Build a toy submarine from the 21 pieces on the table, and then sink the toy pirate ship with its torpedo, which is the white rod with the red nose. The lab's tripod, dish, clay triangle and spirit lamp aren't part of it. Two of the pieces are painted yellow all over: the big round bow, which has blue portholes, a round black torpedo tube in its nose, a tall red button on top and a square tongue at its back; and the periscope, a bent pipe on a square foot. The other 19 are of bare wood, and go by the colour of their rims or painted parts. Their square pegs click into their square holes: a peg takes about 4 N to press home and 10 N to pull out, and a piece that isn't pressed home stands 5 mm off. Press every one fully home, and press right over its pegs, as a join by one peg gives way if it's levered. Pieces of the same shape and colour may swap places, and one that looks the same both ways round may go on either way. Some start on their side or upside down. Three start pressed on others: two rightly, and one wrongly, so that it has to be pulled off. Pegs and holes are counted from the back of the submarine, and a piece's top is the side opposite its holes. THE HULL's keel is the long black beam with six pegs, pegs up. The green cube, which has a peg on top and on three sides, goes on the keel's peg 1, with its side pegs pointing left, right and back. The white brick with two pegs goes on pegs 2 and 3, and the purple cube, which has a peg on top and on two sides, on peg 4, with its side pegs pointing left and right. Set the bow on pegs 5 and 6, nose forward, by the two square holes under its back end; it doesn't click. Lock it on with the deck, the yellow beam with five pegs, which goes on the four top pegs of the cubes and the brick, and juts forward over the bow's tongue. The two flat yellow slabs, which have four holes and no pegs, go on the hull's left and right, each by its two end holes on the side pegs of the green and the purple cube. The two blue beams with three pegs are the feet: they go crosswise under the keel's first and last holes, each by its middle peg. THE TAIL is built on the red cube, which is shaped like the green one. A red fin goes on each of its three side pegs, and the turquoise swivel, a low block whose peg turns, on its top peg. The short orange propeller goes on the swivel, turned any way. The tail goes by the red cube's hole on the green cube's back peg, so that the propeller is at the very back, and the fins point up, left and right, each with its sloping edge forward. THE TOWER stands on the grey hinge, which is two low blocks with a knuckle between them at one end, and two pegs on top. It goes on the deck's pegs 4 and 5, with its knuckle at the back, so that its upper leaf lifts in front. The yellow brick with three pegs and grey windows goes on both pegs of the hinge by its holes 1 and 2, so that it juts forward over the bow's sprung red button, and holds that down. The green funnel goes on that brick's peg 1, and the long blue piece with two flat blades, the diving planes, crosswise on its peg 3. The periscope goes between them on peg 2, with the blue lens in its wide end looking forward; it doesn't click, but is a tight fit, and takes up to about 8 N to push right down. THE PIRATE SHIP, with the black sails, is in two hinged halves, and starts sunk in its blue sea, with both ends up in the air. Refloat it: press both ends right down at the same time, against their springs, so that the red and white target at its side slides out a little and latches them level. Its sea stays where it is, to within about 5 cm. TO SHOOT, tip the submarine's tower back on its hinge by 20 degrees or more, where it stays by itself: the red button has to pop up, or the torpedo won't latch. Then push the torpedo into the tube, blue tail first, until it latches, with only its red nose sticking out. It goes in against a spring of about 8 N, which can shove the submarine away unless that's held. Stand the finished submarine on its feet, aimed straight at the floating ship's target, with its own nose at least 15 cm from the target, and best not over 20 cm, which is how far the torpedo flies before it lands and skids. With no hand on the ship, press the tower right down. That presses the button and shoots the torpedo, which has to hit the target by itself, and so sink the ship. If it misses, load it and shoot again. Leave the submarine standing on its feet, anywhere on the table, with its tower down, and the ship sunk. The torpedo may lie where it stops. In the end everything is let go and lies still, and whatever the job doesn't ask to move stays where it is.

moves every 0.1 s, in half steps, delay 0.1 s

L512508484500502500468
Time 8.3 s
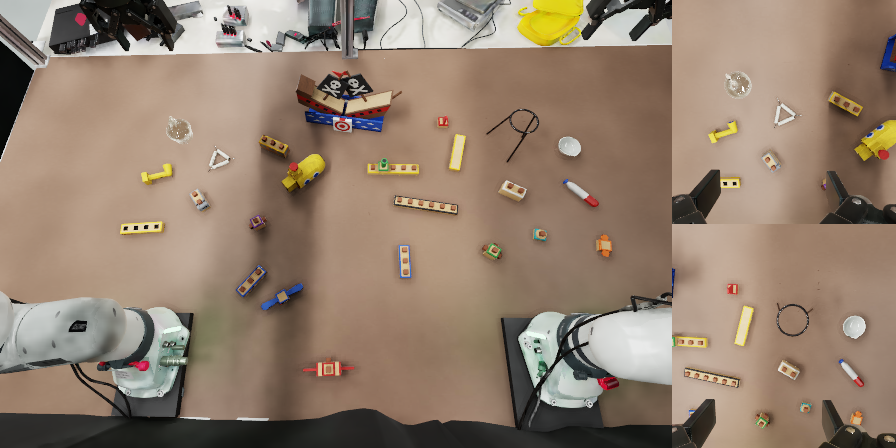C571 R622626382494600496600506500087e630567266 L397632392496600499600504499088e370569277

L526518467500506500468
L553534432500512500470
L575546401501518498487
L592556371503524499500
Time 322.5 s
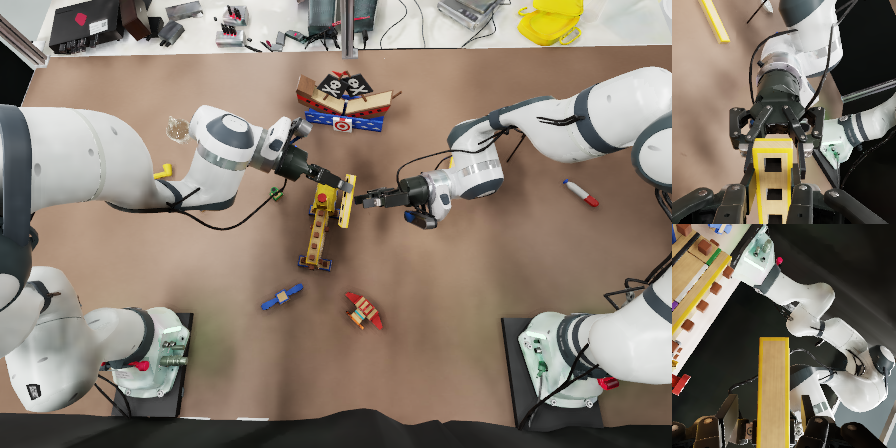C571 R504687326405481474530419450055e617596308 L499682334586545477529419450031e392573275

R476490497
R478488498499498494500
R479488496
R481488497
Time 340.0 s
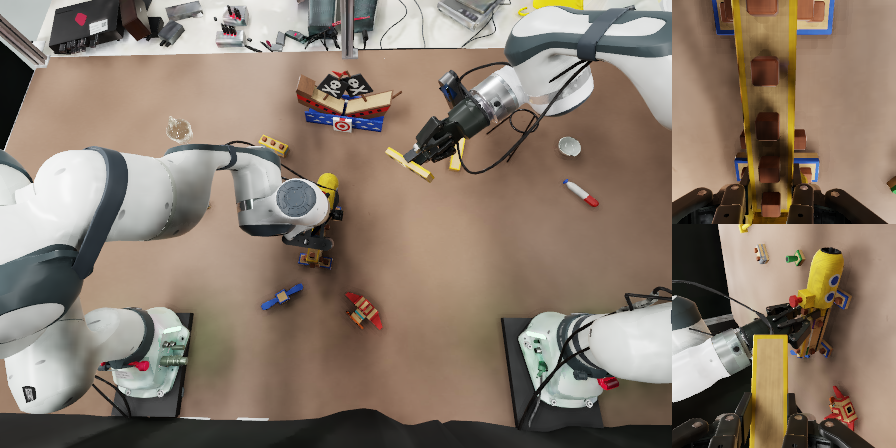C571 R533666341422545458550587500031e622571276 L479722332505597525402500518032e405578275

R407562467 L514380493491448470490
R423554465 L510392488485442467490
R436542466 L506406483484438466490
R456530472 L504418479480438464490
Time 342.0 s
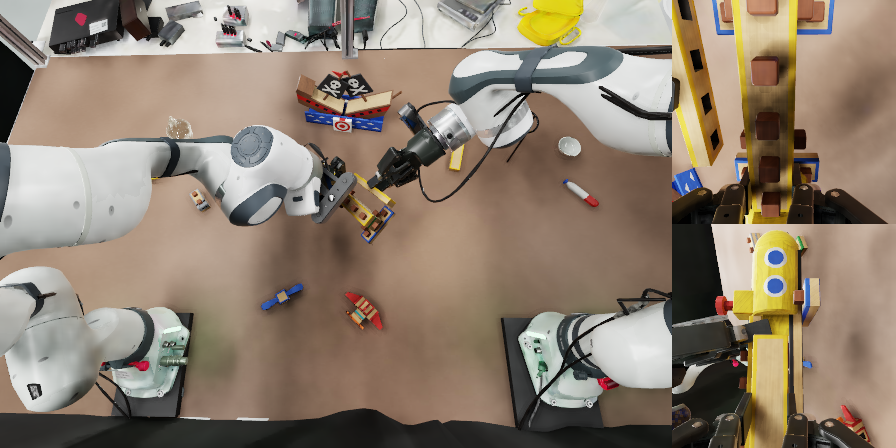C571 R513679332422546457550586501031e616574282 L492690336534592519436537433032e389569268

R501496498 L490494496
R501496498 L496502502
R501496498 L501506503
R501496498 L505506503
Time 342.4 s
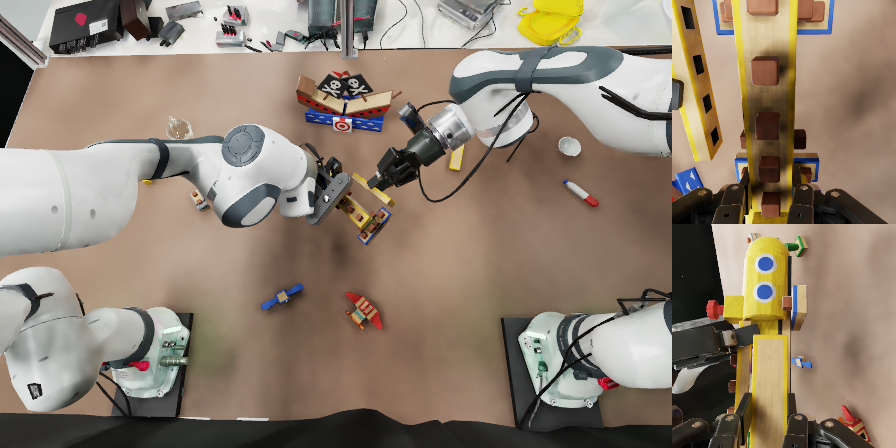C571 R513679332422546457550586501031e616574281 L490688335534592519436537433032e387568266

L508504503
L508504503
L507504504
L507504504
L507504504
L507504504
Re501502503 L508502505
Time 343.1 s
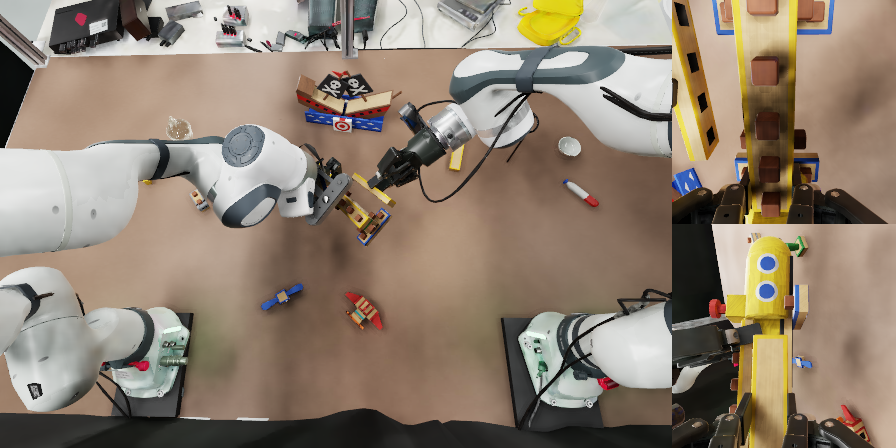C571 R513678332422546457550586501031e616574281 L489689335534592518435537433032e387568266

R499498502e499500502 L508500505
Re499500502 L508498505
Re499500502 L507498504
L503500502
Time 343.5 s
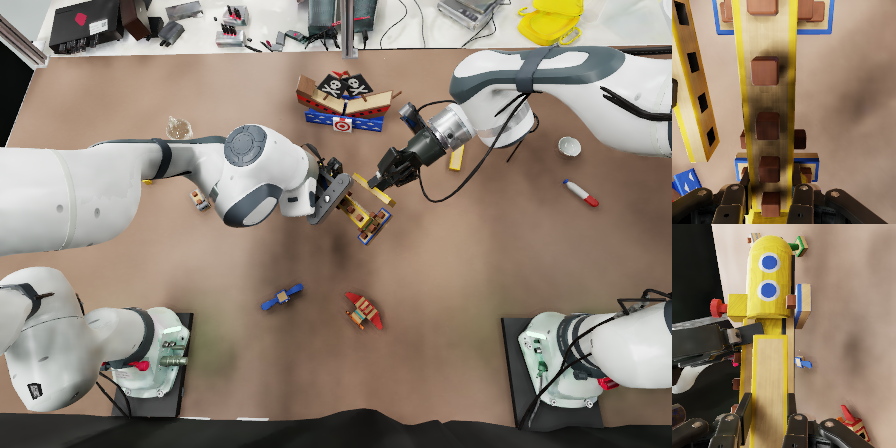C571 R513679332422546457550586501031e616574281 L490689335534592518435537433032e387569266

hold
hold
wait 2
R493500496502502501490
R489500488501504503490
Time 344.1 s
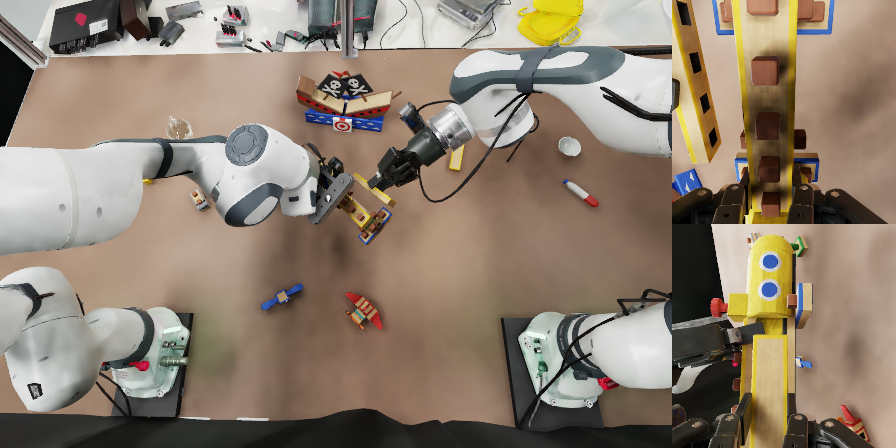C571 R513678332422546457550586501031e616574281 L490689335534592518435537433032e388569267

R487502482502506501490
R490508479503506502490
R493510481504506500490
R495512485507506500490
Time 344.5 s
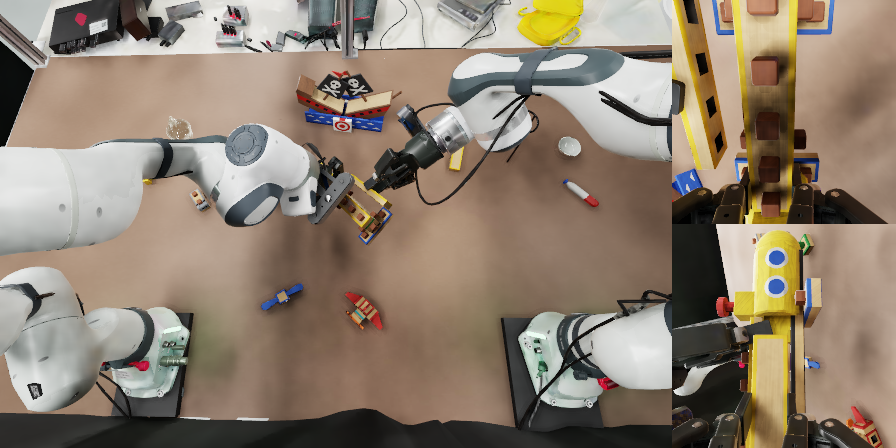C571 R510677330420543458549587498031e616574280 L491689335534592519435537433032e388569267

R498514489507504500490
R496514491508502498490
R498514492508500498490
R497514493507500500490
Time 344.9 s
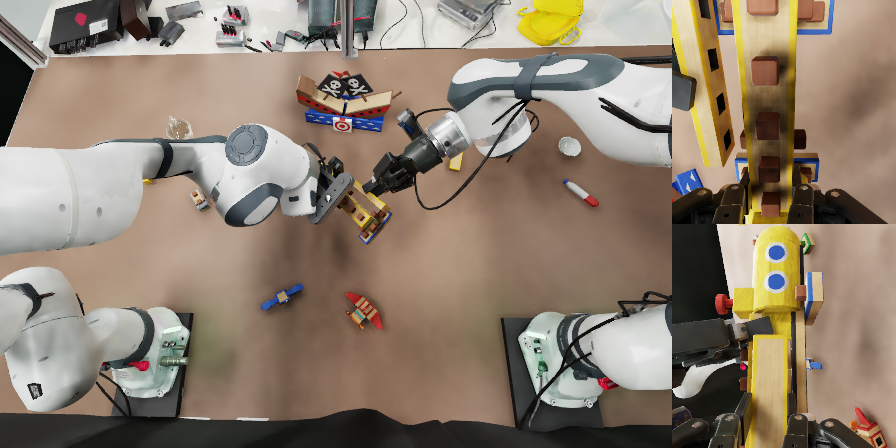C571 R509678328419543460548587497031e615573278 L491689336534592519435537433032e388569267

R497514493507500500490
R498514496507500500490
R498514496506500499490
R498514496506500499490
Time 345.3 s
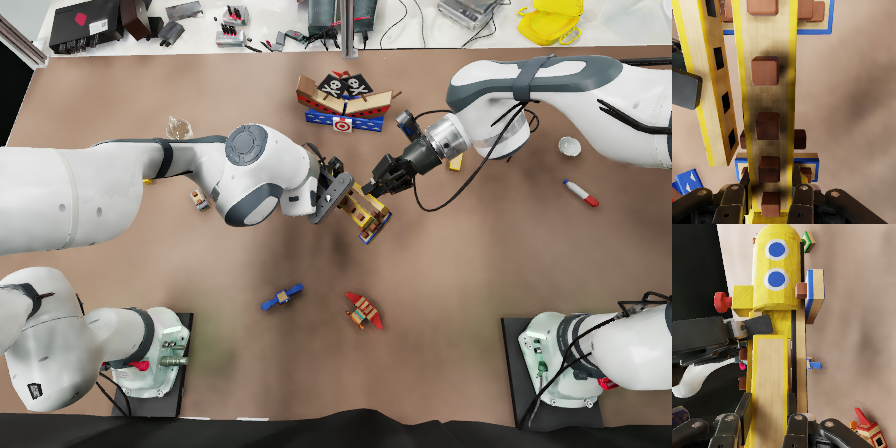C571 R509678327419543460548587498031e615573278 L491689335534592519435537433032e388569267

R498514496506502499490
R498514496506502499490
R498514496506502499490
R499514497507500500490
R499512497507500500490
R499510497
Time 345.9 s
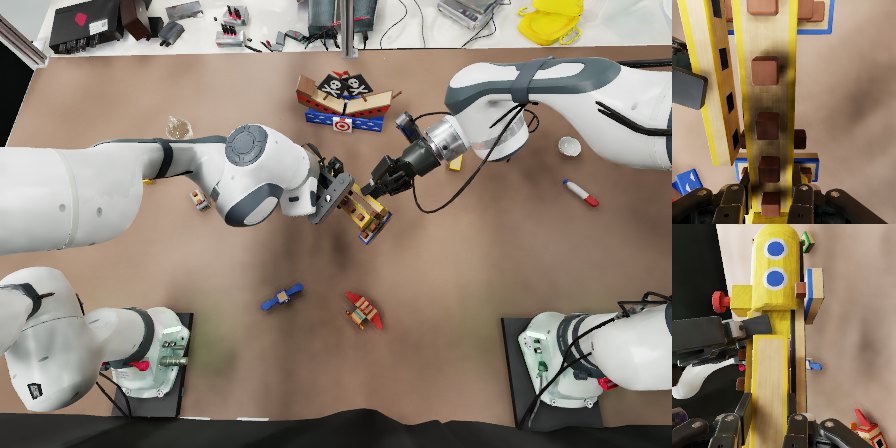C571 R509679327419544460549587498031e615573278 L490689335534592519435537433032e388569267

R499506497
R498504499
hold
R500500500
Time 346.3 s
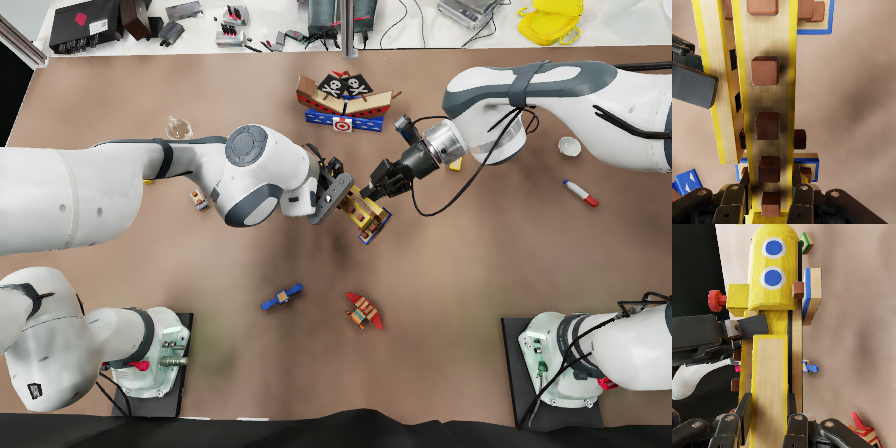C571 R508680326419545461549587500031e615573278 L490689335534592519435537433032e388569267

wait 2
R500500500
R498500499
R498500496
R496502495
R495502492
R494502491 L502496501
R492502490 L502494504
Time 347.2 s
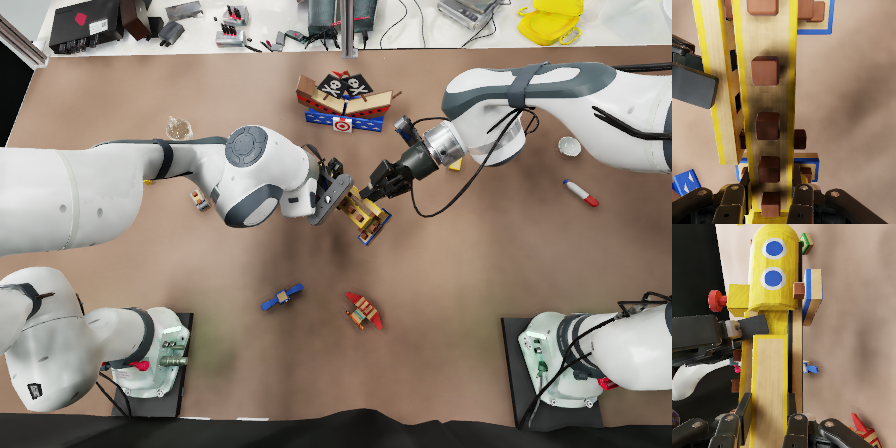C571 R508680326419545462549587500031e615573278 L490690335534592518435537433032e388569267

R490502489 L505490508501498498490
R490504486 L506488509
R487504482 L509486513500496496490
R485506479498496499490 L510484514500494496490
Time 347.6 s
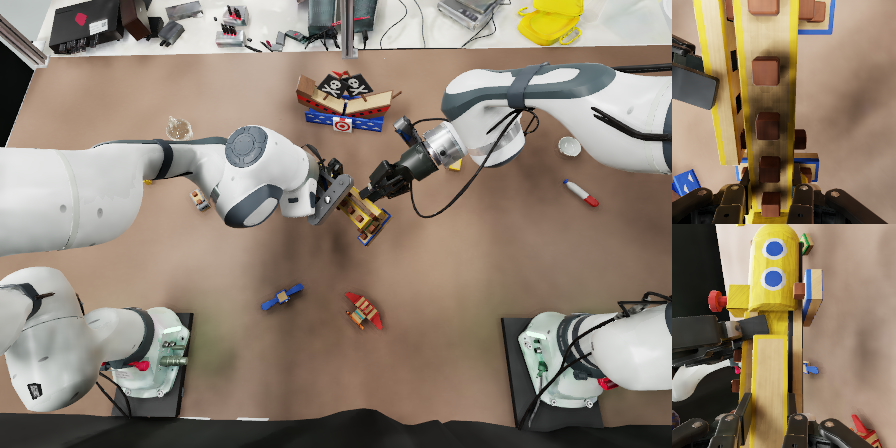C571 R507681326419545462548587500031e615573278 L490690335533592518435537433032e388569267

R483508475 L512482515500494496490
R482508472497494498490 L515480517500494496490
R479510470496494500490 L517478518502494494490
R480508468496494500490 L517478518502494494490
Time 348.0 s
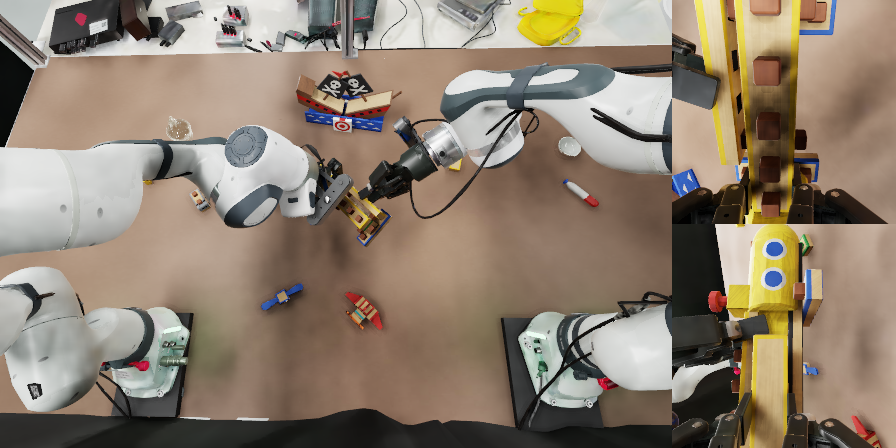C571 R507681326419545463549587500031e615573278 L490690335533592518435537433032e388569267

R481508471496494500490 L517478518502494494490
R482508472496494500490 L516478520502492494490
R482508472496494500490 L516478520502492494490
R482508472496494500490 L516478520502492494490
R482508472496494500490 L516478520502494494490
R482508472496494500490 L516478520502494494490
R482508472496494500490 L516478520502494494490
R482508472496494500490 L516478520502494494490
R482508472496494500490 L516478520502494494490
R479510470496494500490 L521478523502492494490
R475512465496494500490 L523478527502492494490
R473514461496494500490 L527478529502492494490
R470516457496494500490 L530478531500490493490
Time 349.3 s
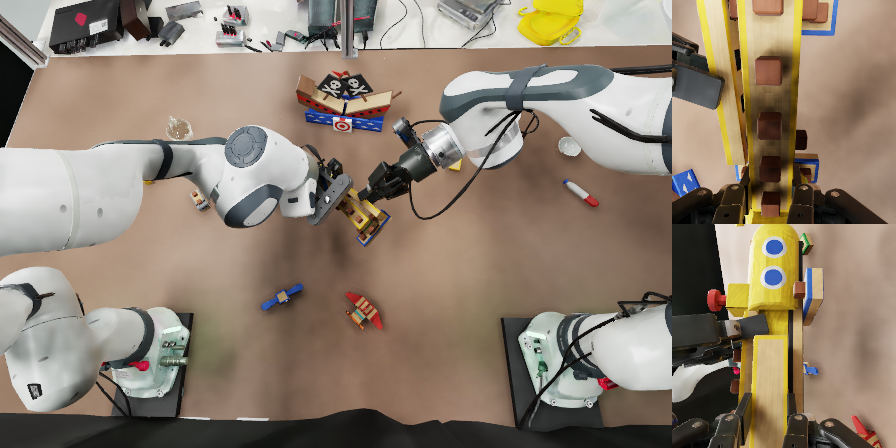C571 R507681325419545463549587500031e614573278 L490690335533592518435537433032e388569267

R472514458497494501490 L530478531500490493490
R476514463497492501490 L528480530502492494490
R479512465497492501490 L529480528502494494490
R479512465496492500490 L529480528502494494490
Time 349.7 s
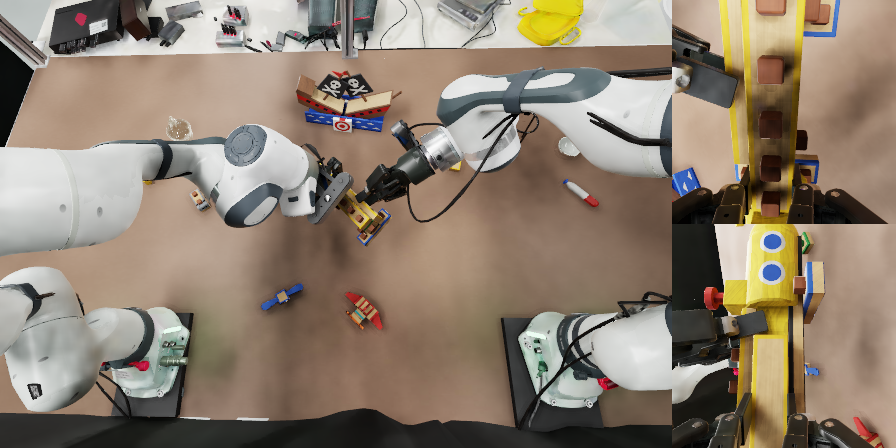C571 R506681324419545463549587500031e614573277 L490690335534592518436537432032e388569267

R479512465496492500490 L529480528502494494490
R479512465496492500490 L529480528502494494490
R479512465496492500490 L529480528502494494490
R479512465496492500490 L529480528502494494490
R479512465496492500490 L529480528502494494490
R479512465496492500490 L529480528502494494490
R484510473497494501490 L525486523503494495490
R488508478 L521490518502496497490
R489506484498496499490 L518492516
R493504488 L514496511501498498490
R495502492500498500490 L511500509
R498500499 L507502504500500500490
R500500500 L505504503
L505504503
L505504503
L505504503
L505504503
L505504503
L505504503
L505504503
L506504502
L504502500
L504502500
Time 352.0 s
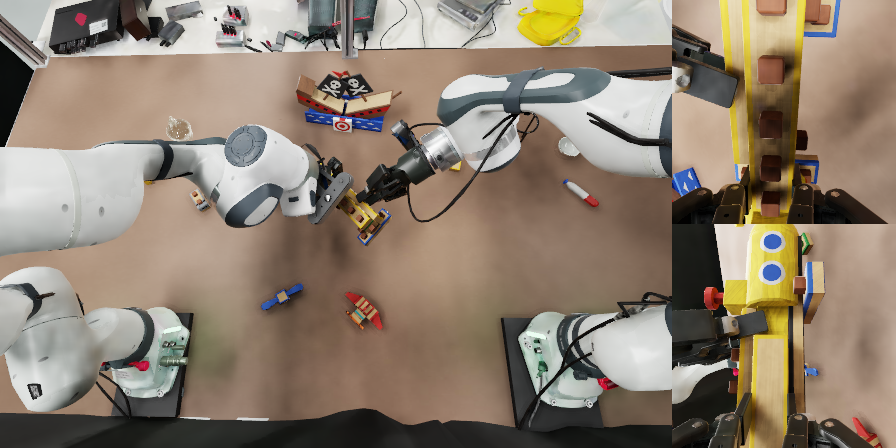C571 R506682325419546463549587500031e614573277 L490690336534592518437537432032e388569267

R498496499
R497496498
R497496498500500500518
R497496498500500500518
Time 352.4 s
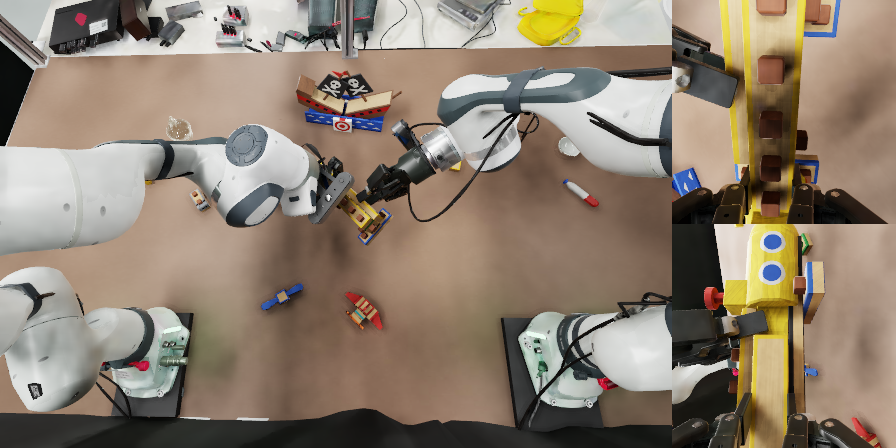C571 R506682325419546463549587500031e614573277 L490690336534592518437537432032e388569267

R495496497500500500518
R497498498500500500512
hold
R507504504 L493500500
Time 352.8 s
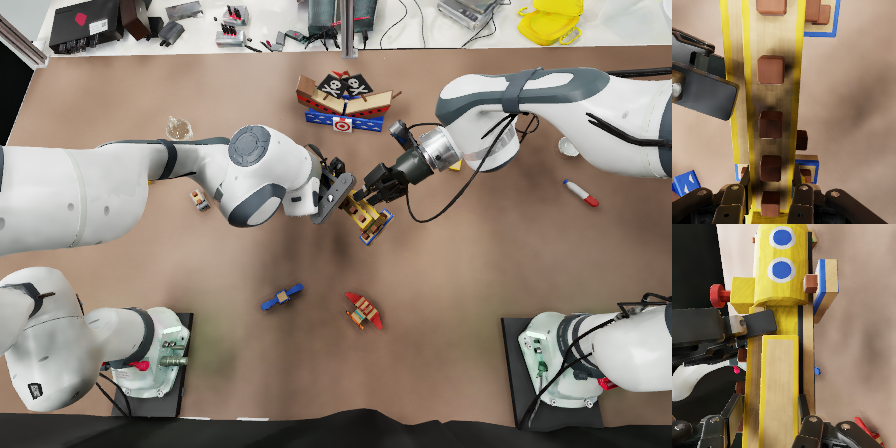C571 R505681324419545462548588501049e614573277 L492690336534592518436537432032e389569267

R507504504 L493498500
R507504504 L493498500
R507504504 L493498500
R505504503 L494498498
R505504503 L495498497
R503504502 L495498497
